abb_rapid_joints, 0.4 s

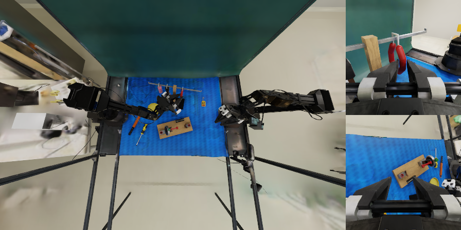R joints -2 -51 47 35 62 -97, -92 -252 270, -48 54 -69, 20 83 52, 44. L joints -8 14 29 -57 -61 37, 79 -43 235, 62 -78 3, -78 -62 2, 11. Camera -158 7 802, 20 0 -98, 1 -100 0
T_ROB_R: MoveAbsJ [-1.9,-51.5,47.5,34.9,61.6,-97.5], vmax, fine, tool0;
T_ROB_R: g_MoveTo 44.4;
T_ROB_L: MoveAbsJ [-8.4,13.7,29.2,-56.6,-60.7,36.5], vmax, fine, tool0;
T_ROB_L: g_MoveTo 11.4;

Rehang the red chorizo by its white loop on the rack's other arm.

T_ROB_R: g_MoveTo 45.3;
T_ROB_L: MoveAbsJ [-8.1,14.1,29.6,-56.7,-61.0,36.5], vmax, fine, tool0;
T_ROB_L: g_MoveTo 0.0;
